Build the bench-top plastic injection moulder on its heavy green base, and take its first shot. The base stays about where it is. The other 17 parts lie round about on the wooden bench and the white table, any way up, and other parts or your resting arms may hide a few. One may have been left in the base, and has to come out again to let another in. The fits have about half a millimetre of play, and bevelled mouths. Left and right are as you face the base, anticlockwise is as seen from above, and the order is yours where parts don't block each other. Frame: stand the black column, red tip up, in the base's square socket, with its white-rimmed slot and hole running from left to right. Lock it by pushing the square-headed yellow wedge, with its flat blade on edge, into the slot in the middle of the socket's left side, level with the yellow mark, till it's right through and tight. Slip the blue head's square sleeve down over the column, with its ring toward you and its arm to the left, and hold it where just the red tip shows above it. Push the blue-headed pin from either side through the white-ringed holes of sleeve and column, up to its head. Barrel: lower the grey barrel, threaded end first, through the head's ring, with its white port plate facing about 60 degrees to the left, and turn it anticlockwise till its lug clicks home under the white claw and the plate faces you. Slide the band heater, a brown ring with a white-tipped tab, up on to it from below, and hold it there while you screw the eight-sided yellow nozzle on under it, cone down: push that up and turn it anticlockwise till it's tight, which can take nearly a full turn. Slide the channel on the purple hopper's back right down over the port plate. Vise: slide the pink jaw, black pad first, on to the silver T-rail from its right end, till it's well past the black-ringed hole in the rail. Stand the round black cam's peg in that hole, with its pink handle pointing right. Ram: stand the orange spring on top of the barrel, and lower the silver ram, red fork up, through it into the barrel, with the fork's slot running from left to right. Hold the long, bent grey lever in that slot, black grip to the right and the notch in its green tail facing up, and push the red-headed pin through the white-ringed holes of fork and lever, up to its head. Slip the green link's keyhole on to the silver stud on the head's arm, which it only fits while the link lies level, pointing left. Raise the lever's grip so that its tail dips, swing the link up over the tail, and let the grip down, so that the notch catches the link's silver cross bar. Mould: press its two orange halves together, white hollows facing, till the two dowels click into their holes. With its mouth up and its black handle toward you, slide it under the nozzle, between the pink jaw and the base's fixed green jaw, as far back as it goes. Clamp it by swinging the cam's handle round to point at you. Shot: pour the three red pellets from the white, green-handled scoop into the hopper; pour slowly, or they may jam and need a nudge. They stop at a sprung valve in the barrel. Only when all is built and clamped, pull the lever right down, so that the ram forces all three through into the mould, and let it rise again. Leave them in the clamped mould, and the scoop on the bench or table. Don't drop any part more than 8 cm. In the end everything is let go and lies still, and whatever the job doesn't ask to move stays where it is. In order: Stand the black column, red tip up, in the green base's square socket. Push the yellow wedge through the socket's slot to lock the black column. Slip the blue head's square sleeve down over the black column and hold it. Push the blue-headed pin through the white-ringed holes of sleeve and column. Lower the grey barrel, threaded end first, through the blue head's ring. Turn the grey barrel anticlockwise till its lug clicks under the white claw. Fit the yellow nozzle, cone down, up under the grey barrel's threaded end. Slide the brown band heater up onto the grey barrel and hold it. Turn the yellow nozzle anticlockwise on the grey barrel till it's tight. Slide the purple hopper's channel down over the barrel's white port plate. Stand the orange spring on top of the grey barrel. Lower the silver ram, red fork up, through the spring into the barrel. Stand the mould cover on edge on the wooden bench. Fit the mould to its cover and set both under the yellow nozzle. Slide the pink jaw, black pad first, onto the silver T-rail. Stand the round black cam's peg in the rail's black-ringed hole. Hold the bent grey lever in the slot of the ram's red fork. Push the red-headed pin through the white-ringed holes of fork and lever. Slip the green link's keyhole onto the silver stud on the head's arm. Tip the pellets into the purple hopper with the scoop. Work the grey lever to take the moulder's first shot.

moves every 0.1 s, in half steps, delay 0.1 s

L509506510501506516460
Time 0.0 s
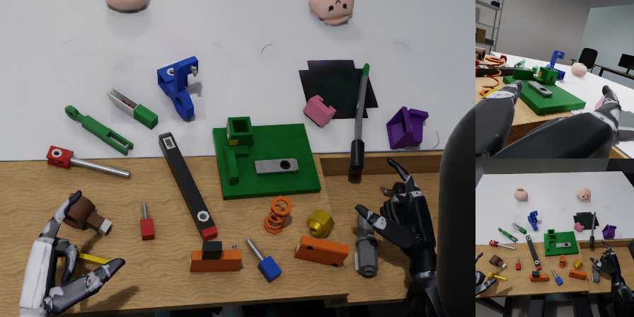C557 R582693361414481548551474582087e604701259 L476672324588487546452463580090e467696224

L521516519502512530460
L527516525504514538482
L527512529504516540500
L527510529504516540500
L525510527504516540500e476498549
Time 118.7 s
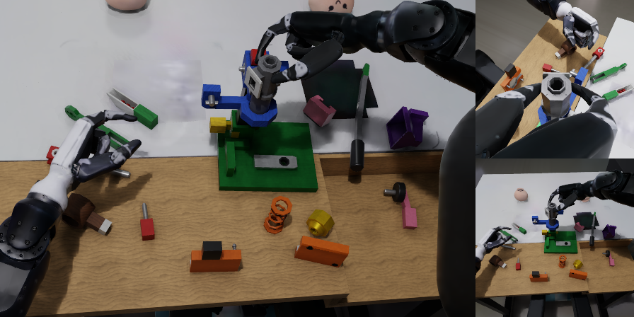C557 R528645378432559457446498584032e617607335 L482675368596502527474484595032e438677269

hold
hold
hold
hold
hold
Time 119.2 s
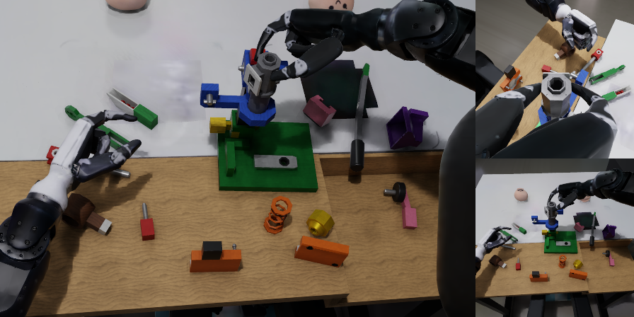C557 R528644378432559457446498584032e617607335 L482675368596502527474484595032e438677269

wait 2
R500512502
R500522502
R500530502
R502536502498498498490
R502526502
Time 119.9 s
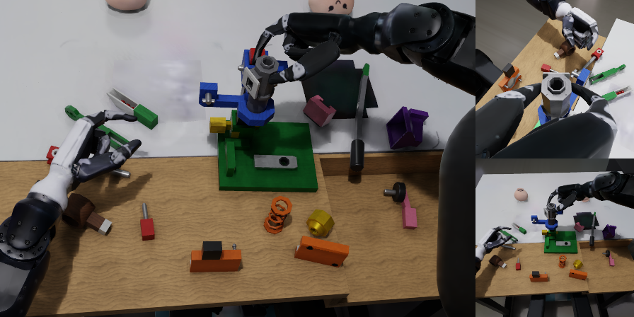C557 R528647379432559457445497584032e617609335 L482675368596502527474484595032e438677269

R502522502
R502522502
R502522502
R502516500
R502516500
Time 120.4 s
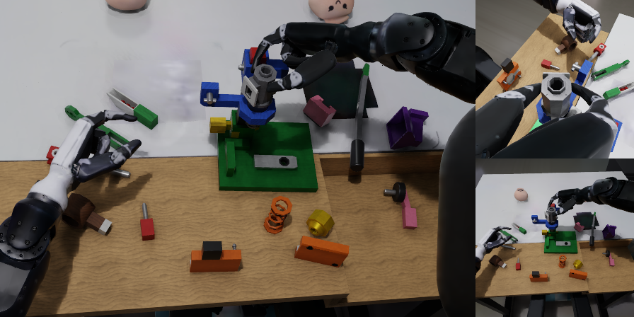C557 R528651379432559457445498583032e616611335 L482675368596502527474484595032e438677269

R502518500
R502520500
R502520502498498500490
R502514502
R500508502
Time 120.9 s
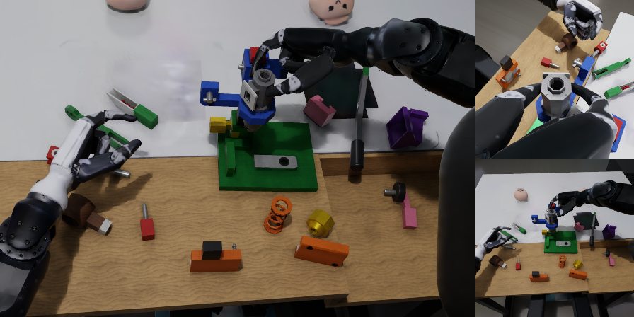C557 R528654379432559456444498583032e616613336 L482675368596502527474484595032e438677269

R500506500
R502504500
R502504500
R502504500
hold
R502502500498488500490
R500504500496474498490
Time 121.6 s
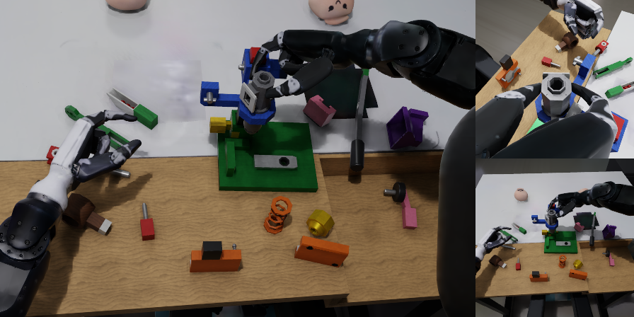C557 R529655379433559454443499582032e614614336 L482675368596502527474484595032e438677269

R498502506498470498490
R494504504500468500490
R490504501500468500490
R488506501500468500490
R486508501498482500490
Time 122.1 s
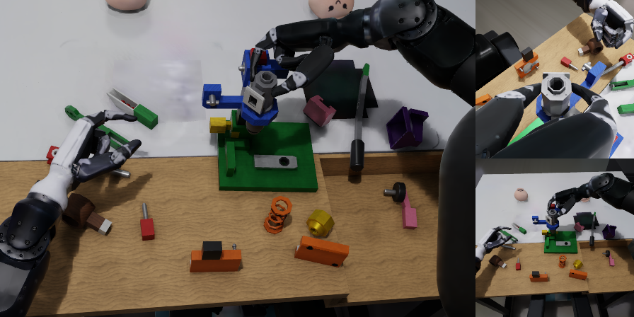C557 R530654379450559437422500563032e601619338 L482675368596502527474484595032e438677269

R482508499
R484504497
R492502496
hold
hold
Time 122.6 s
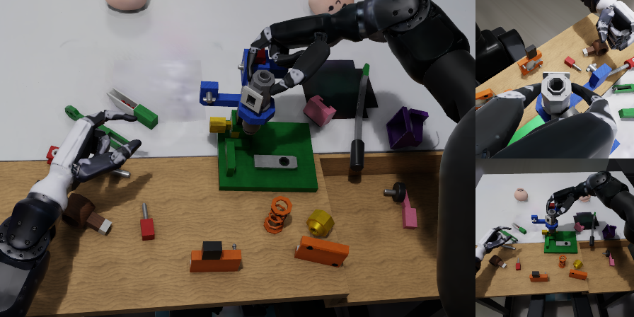C557 R529655380453559435419500559032e590623337 L482675368596502527474484595032e438677269

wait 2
R498500498500500502530
R498500500500500500530
R500500500500500500520
R500498500500500500506
R500500500
hold
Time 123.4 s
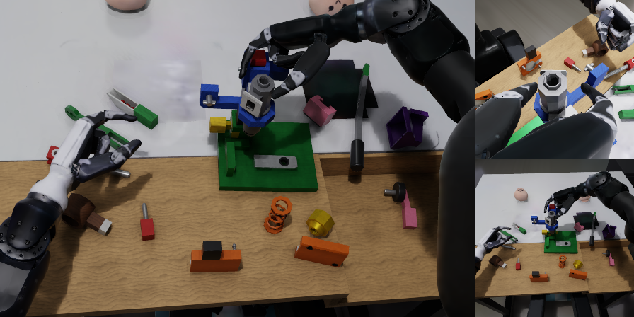C557 R528655379452559435419500559050e591622337 L482675368596502527474484595032e438677269

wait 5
R500474500
R500448500
R509436488502496500500
R519432479502494498500
R538462464500490494500
R548492454500488492500
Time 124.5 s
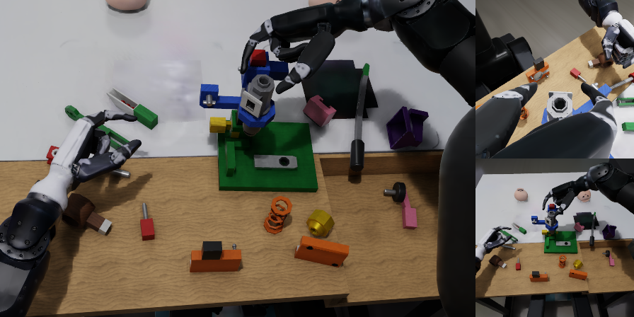C557 R528647375456558431417502555050e596616338 L482675368596502527474484595032e438677269

R553510449500486492500
R544512468500492494500e558506495
R538518468502492494500e550512495
R536532454502486492500
R541542444503482488500
